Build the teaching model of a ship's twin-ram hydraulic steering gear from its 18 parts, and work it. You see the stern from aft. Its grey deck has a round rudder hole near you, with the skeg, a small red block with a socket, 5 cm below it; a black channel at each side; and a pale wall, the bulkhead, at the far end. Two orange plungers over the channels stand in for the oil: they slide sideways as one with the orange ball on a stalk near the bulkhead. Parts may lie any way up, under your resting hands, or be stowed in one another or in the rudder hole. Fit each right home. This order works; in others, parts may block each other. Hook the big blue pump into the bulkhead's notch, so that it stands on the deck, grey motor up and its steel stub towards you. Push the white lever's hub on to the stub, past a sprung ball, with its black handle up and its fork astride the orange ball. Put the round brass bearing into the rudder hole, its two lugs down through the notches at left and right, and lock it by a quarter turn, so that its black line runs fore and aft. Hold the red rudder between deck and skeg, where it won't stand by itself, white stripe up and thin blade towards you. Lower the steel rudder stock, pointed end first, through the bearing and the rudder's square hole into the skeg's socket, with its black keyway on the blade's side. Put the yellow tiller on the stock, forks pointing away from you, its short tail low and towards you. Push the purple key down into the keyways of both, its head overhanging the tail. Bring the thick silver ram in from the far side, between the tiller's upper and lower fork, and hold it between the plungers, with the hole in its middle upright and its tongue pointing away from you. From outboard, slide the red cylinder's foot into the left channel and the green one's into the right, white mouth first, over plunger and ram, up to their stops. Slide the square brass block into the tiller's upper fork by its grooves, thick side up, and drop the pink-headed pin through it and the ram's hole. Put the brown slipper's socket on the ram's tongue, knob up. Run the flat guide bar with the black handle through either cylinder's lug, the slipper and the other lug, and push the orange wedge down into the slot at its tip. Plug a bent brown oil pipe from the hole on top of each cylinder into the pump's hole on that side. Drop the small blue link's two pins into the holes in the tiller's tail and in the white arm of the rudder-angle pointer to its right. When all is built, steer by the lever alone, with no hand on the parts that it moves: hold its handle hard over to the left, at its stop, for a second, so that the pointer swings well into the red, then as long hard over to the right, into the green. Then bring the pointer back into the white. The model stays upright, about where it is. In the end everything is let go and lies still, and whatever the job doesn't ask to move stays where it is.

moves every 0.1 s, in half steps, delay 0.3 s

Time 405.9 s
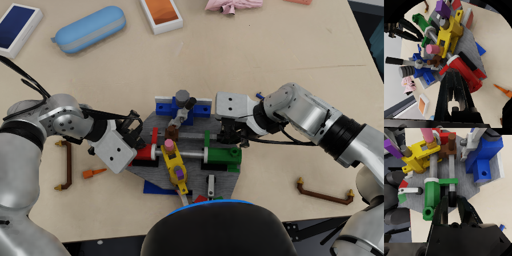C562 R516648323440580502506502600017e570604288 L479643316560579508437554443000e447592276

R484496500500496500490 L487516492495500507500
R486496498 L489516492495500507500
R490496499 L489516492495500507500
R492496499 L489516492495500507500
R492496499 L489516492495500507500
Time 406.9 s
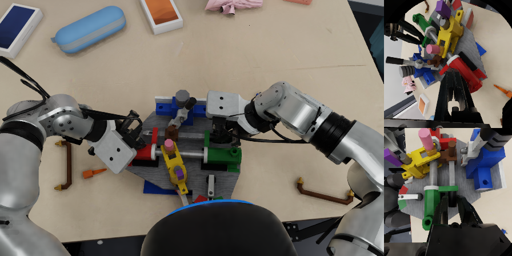C562 R514648323440580501506503600017e568605289 L479643316561579509438554443000e447592276

R496498499 L489516492495500507500
R496498499 L489516492495500507500
L489516492495500507500
L489516492495500507500
L489516492495500507500
L489516492495500507500
L489516492495500507500
L489516492495500507500
L489516492495500507500
R498498500500500500519 L491490495495496503500
R498500500500500500519 L494462497496492497500
R502500500500500500515 L482454495489480494500
R506504499 L482450499486470488500
R520488499 L466466495481464489514
R535470499 L458474494479462491507e469500465
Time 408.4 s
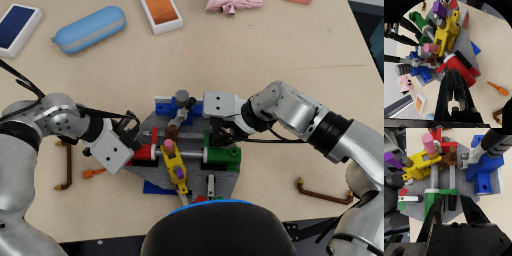C562 R512648323440580501504501600034e568604289 L476641315558581508439550438000e445590273

R555458496 L452486493479462491511e467508465
R570458492499506496500 L454488495483464490506
R558474492499506496500 L472490498489476492505
R559486486 L472496498491480493512
R568494479 L470504496489480494511
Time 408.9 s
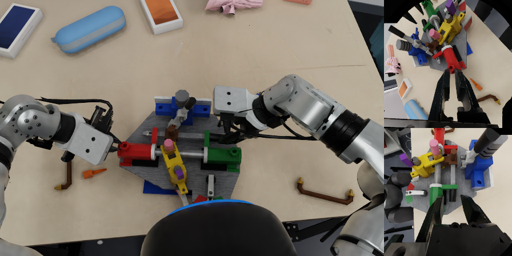C562 R518642322439580500503502600034e571601287 L466638313559580511460541418011e440589268

R584494476498506498500 L460508496489474494507
R583504472498508500491 L458510496489472494508
R581512471498510500491 L458514496489472494507
R581516469498510500494 L458516496489474494500
R579522471500510500493 L460520498489474494500
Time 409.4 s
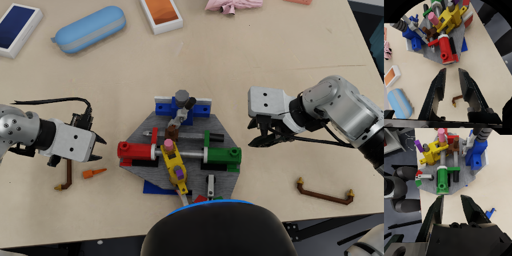C562 R532638318440580502505501600032e580598278 L459640311559580513476533409026e438591265

R579528469500510500494 L460522500489472494500
R577534469498510498500 L460522500489472494500
R575540468498512498500 L462526501489474494500
R577546469498514498500 L464528501489474494500
R577548471498514500500 L467526505491474495500
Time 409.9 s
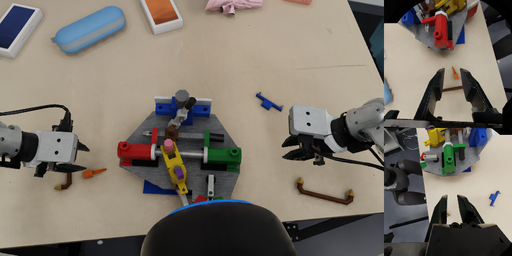C562 R549641310439579505510500600020e586595265 L448647309558580515497520402031e436595264

R573552472500514500500 L471526508493472495500
R573558472498514498500 L473530508493472495500
R569558472499514496500 L475530506492474497500
R553542479499512496500 L483516508496482497500
R543540482497512495500 L487512508496484497500
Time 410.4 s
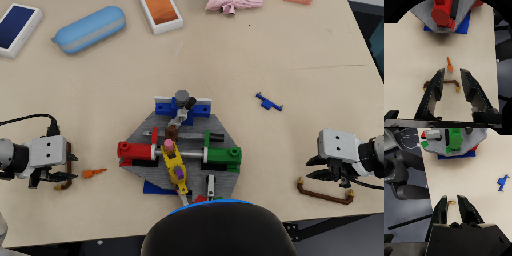C562 R562650304438578509514500599020e588595260 L442656307557580517517509402031e436602265

R539542483497512495500 L489512508496486497500
R537546481495514495500 L491514509496486497500
R535540483495512495500 L491508509500488498500
R533534484495512495500 L491504507500488498500
R532530486495510495500 L491504507500490500500
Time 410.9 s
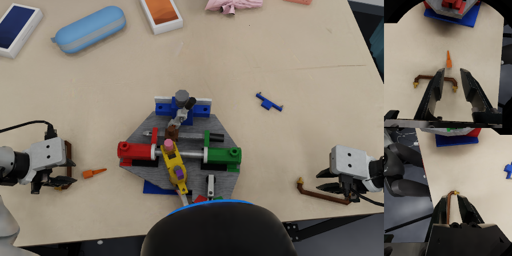C562 R567658302438578512518499598020e588597260 L440662308557581518527502404031e437607266

R533526484495510493500 L493504507500492500500
R531526484495510493500 L493504505500492500500
R531526482493510493500 L493504505500492500500
R531526484493510493500 L493502505500492500500
R528520486493510493500 L493500505
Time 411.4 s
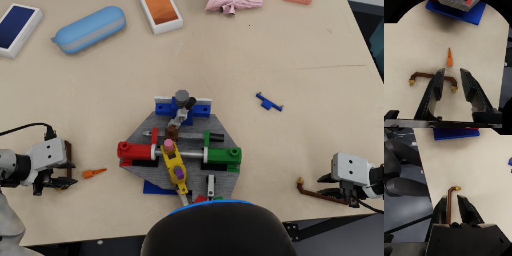C562 R569662301438577514520498598020e588599261 L439664308556581518532499405031e437609266

R526516486493508493500 L493496505
R524514485493508493500 L493494505
R524514485493508493500 L495494505
R525514483493508493500 L495494505
R525512483493508495500 L495496503
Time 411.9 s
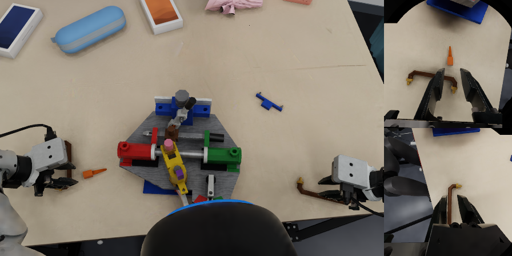C562 R570664301438577515521498598020e588600262 L439665308556581518535497406031e437610266

R520508489495506495500 L498496502
R511504495 L498498502
R507502497
R505502497
hold
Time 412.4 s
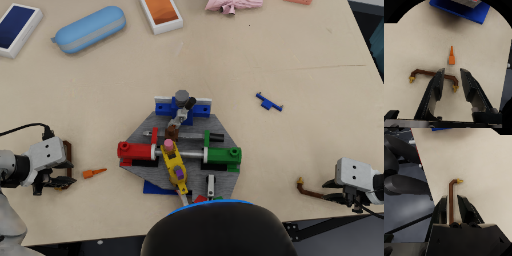C562 R572665300440578515524499597020e589600261 L438665308555581520536499407031e437610266

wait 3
R494512501 L508512503
R485522504 L513520506
R481526503498500498500 L515526506500498500500
R486518502 L508518501
R488514502 L508516499
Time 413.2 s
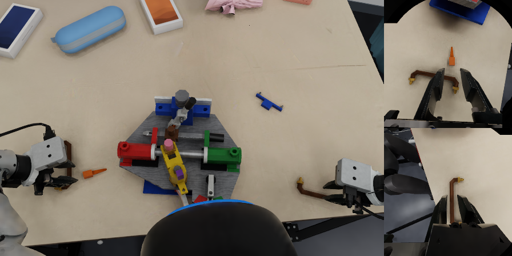C562 R572666300441579515524500597020e589601262 L439665309556580521536499407031e437610266

R485512506 L508516497
R483512506 L508516499
R485512504 L508518499
R483512504 L506518499
R483512506 L508516501
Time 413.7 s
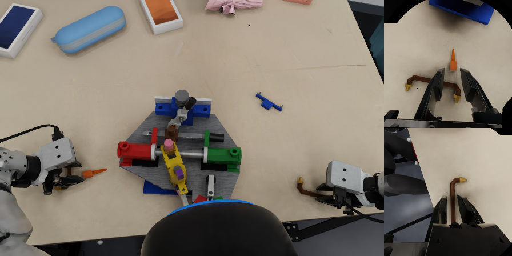C562 R570670300442580514525501597020e588603263 L442669310556580521536500407031e438611267

R487508504502498502481 L504510501500500500469
R490504503502498502481 L502508498498500500469
R493500503502498500491 L498504498498500500482
R494500501502498500491 L500502498498498498488
R494500501500498502491 L500502498498498498488
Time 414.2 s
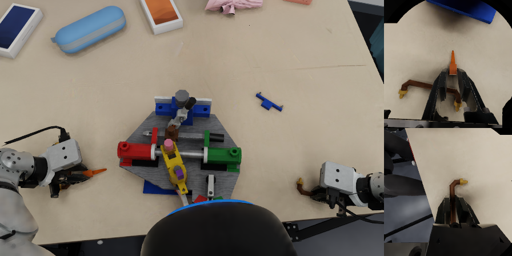C562 R569672300442580515525500597010e588604264 L443671311555581521536500407016e439613268

R494500501 L501502496498498498488
R494500501 L501502496
R496500501
R496500501
hold
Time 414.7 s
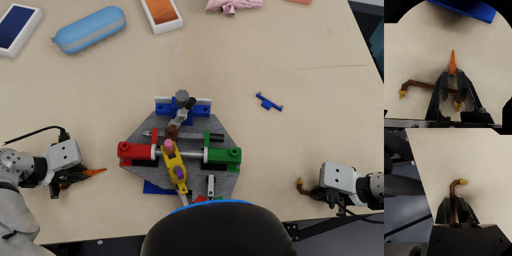C562 R568672301442580515524500597010e588604264 L443671311556580521536500407013e440614268

hold
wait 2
R500478500 L500480500
R502458498 L502456500
R491440505489506508491 L500446512508512511490
R478434513479510517491 L501452524514522518490
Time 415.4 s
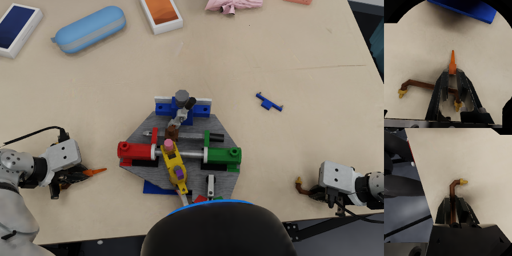C562 R568672301441580515524500597010e588604264 L443671310556580521537499407013e439613268

R465432519470514524491 L502458531518532527490
R463434519468518524491 L499452538522534529490
R460434523466518525491 L501450538524534530490
R456436524466518525491 L503452535522534529490
R452438527466518527491 L507452533522534529490
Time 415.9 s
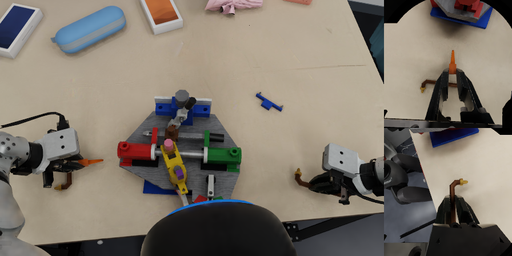C562 R563659303433574506530518594010e588599264 L443659315548585521523511403013e439603269

R452438527466518525491 L514454532522536529490
R449440529466518527491 L518456529522536529490
R449442531466518527491 L520456529522536529490e504470499
R447444533466518527491 L523460525522534529490e503472494
R445444534468518528491 L526456530524534530490
